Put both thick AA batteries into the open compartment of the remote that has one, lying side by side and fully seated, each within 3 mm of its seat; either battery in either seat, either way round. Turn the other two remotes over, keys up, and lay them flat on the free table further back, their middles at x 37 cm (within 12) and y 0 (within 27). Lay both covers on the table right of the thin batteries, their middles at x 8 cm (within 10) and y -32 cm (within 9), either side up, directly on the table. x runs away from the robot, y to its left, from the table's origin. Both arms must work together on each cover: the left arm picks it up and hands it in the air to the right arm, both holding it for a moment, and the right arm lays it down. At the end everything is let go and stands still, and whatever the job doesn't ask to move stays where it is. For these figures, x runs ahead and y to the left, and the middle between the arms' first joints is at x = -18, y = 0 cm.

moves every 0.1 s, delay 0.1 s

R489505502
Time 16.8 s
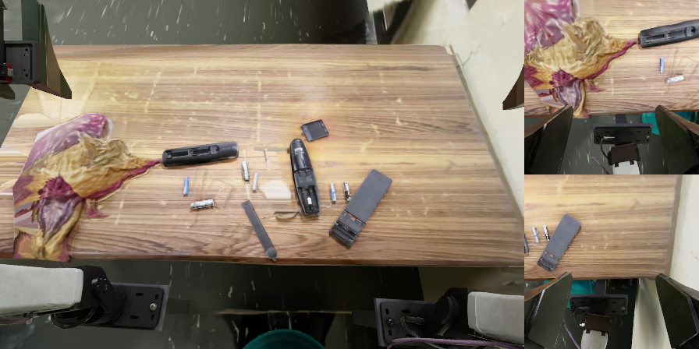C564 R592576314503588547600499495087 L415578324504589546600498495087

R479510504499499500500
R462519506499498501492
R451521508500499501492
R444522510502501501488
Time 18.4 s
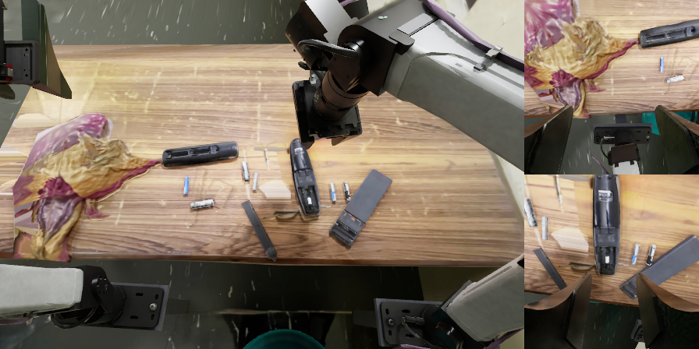C564 R518615324494594533599501514043 L415578324504589546600498495087

R433524519502502503493
R435525518501502503490
R436527516500501502494
R448527512500501501493
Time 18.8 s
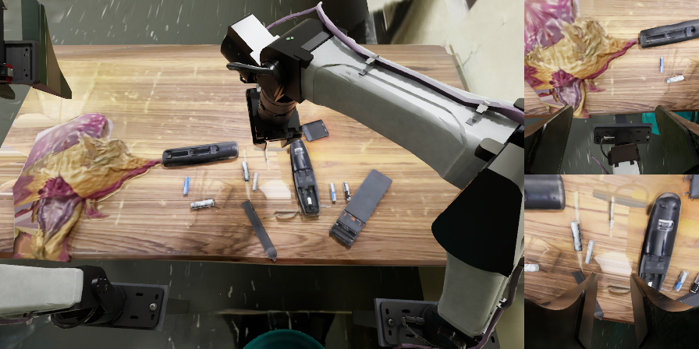C564 R496624329490594532599504517031 L415578324504589546600498495087

R460528508
R480531503
R489532503
R494529504
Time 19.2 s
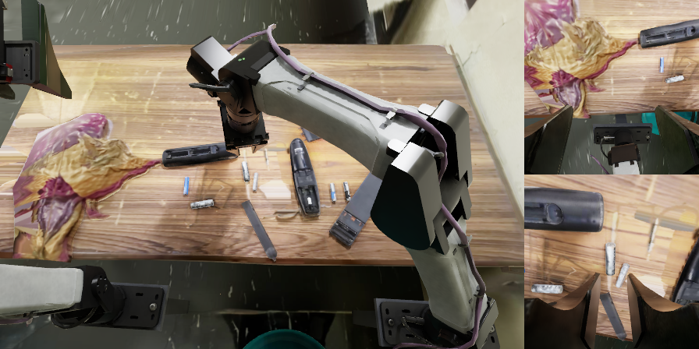C564 R486633331489594531598505517028 L415578324504589546600498495087

R497530503
R498523502
R499517501
R499512501
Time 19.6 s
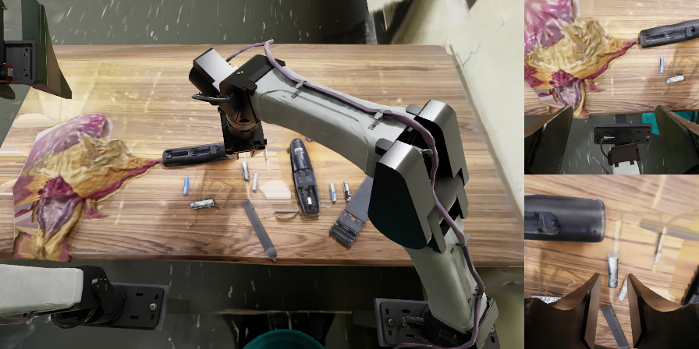C564 R485638331489594532598506517028 L415578324504589546600498495087

R500511500
R501511499
R502512499
R502512499499502497500
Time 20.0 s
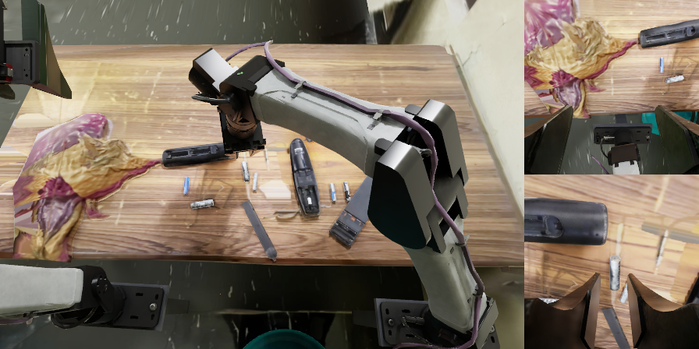C564 R485638332488594533598507516028 L415578324504589546600498495087

R502511498
R502509498
R502507498
R502507498
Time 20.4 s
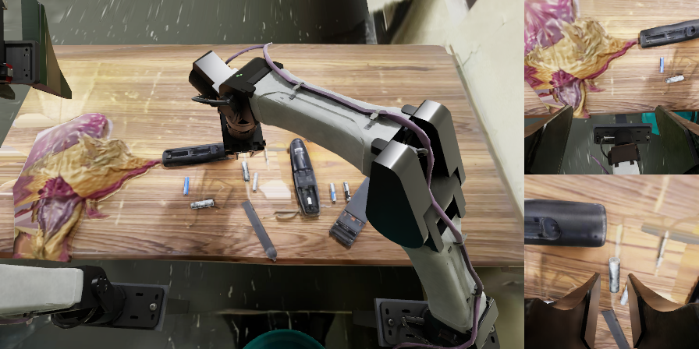C564 R485639332489594532599506516028 L415578324504589546600498495087

R502507498
R502507498
R502507498
R502507498
R502507498
R502506498
R502504499
hold
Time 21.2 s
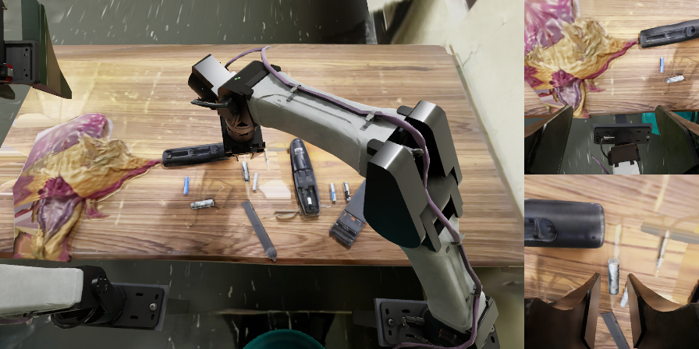C564 R485640331491594532599505515028 L415578324504589546600498495087

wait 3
R499500499
R498501498
R498504497
R498505497499499499500
R499510497498499498500
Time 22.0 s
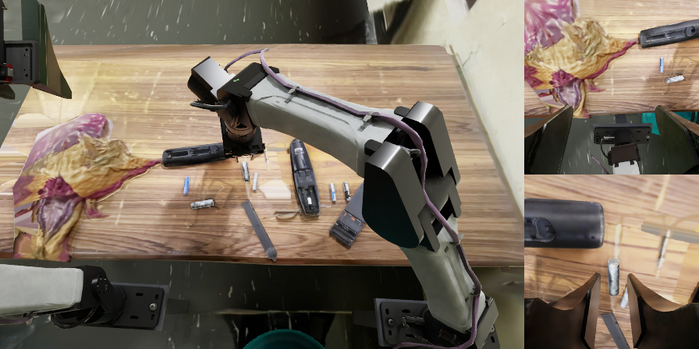C564 R485642331492595532599504515028 L415578324504589546600498495087

R499513497498499498500
R500514497498499498500
R499513497498499498500
R499513497498499498500
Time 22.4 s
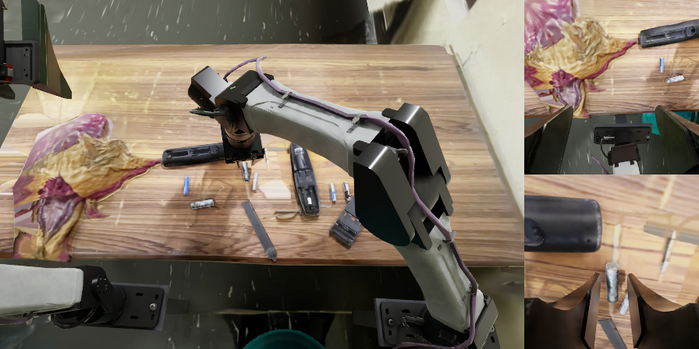C564 R486646330494595529599502515028 L415578324504589546600498495087

R499515497498499498500
R499510498
R499507499
R499507499
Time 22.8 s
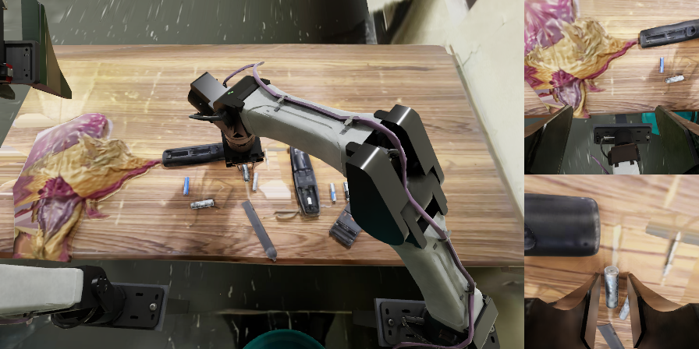C564 R486648329496596528599500516028 L415578324504589546600498495087

R499507499
R499507499499499500473
R499507499499499500473
R498507498498499500486
R498507498498499500488
